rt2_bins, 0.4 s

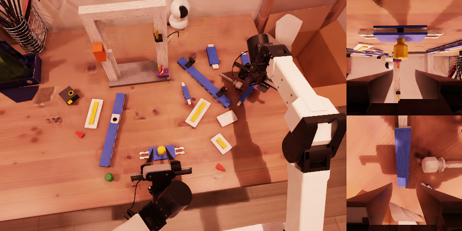R 542 -371 49, 23 -25 -94, 73 68 0, 37. L 328 7 81, 93 -4 -36, 4 100 1, 39. Camera 152 -4 752, 40 -7 -91, -16 -99 0

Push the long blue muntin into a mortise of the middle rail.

0 128 128 128 128 128 128 151 128 124 121 128 127 128 144
